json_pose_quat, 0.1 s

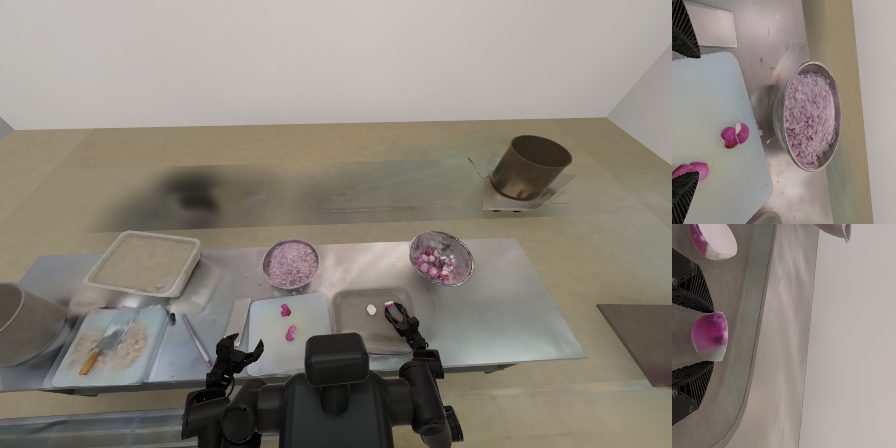R 442 -315 27, 90 32 -30, 34 -94 0, 46. L 270 330 242, 80 -21 -57, -26 -96 -1, 95. Camera -40 3 1346, 62 -3 -78, -5 -100 1
{"right": {"position": [0.442, -0.315, 0.027], "rotation": [0.103, -0.793, -0.137, -0.585], "gripper": 0.046}, "left": {"position": [0.270, 0.330, 0.242], "rotation": [0.058, 0.877, -0.119, 0.461], "gripper": 0.095}}

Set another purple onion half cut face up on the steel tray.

{"right": {"position": [0.443, -0.316, 0.028], "rotation": [0.102, -0.793, -0.140, -0.584], "gripper": 0.001}}
